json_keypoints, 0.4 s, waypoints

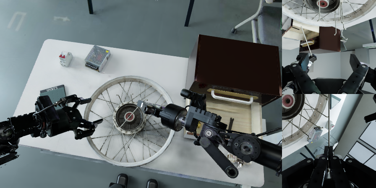R 377 35 288, 34 79 -50, -27 60 76, 3. L 325 183 290, 56 -62 -55, 74 67 -2, 84. Camera 155 -5 950, 36 7 -93, 18 -98 0
{"right": {"points": [335.9, -60.7, 347.8, 380.0, 27.9, 279.0, 373.8, 41.4, 296.1]}, "left": {"points": [257.8, 258.2, 356.0, 363.0, 218.4, 289.3, 286.1, 148.2, 291.1]}}

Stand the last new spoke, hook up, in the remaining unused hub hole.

{"right": {"points": [328.1, -51.5, 349.3, 365.8, 40.8, 281.7, 356.9, 52.3, 295.4]}, "left": {"points": [257.5, 300.6, 333.8, 368.3, 274.9, 267.8, 298.4, 193.4, 269.6]}}
